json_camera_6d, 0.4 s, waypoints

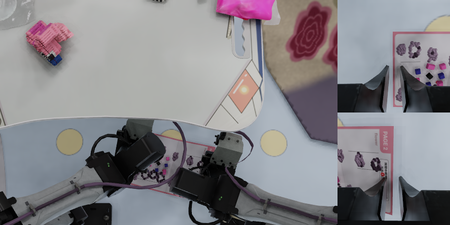R 97 158 1107, 2 -28 96, 96 26 5, 18. L -80 96 1125, 15 -34 93, 97 24 -6, 18. Camera 865, 0 -24 -97
{"right": {"position": [0.097, 0.158, 1.107], "rotation": [0.266, -0.923, -0.278, 0.964, 0.262, 0.052], "gripper": 0.018}, "left": {"position": [-0.080, 0.096, 1.125], "rotation": [0.206, -0.910, -0.361, 0.968, 0.244, -0.063], "gripper": 0.018}}

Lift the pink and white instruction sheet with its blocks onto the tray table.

{"right": {"position": [0.096, 0.156, 1.106], "rotation": [0.265, -0.922, -0.282, 0.964, 0.260, 0.056], "gripper": 0.003}, "left": {"position": [-0.080, 0.094, 1.126], "rotation": [0.207, -0.902, -0.380, 0.966, 0.249, -0.066], "gripper": 0.002}}
